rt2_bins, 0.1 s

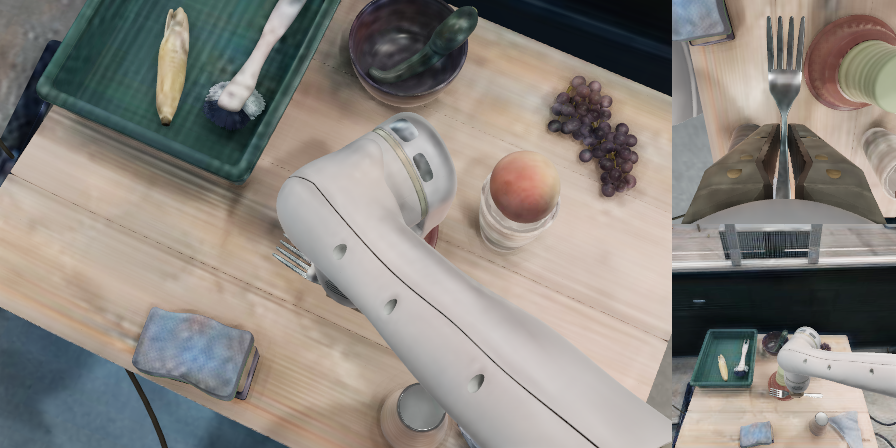R 441 -48 173, 0 0 -100, 100 -5 0, 6. Camera 208 -121 1101, 29 13 -95, 41 -91 0

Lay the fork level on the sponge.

0 122 135 125 127 128 130 255
